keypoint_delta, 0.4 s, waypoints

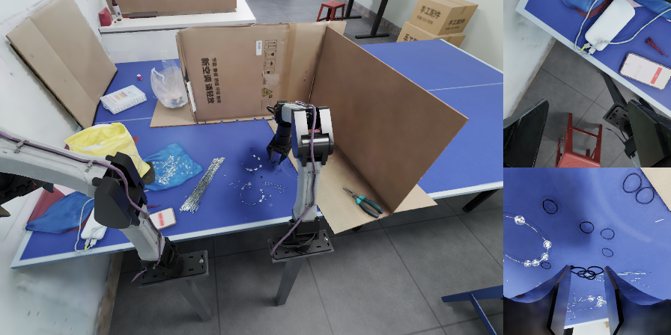R 103 727 697, -2 99 15, 87 9 -48, 36. L -526 463 315, -38 84 39, 71 -1 71, 87. Camera 793, 0 75 67, 100 0 0

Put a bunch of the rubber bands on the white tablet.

R397492457479496482484496537 L500500500500500500500500500
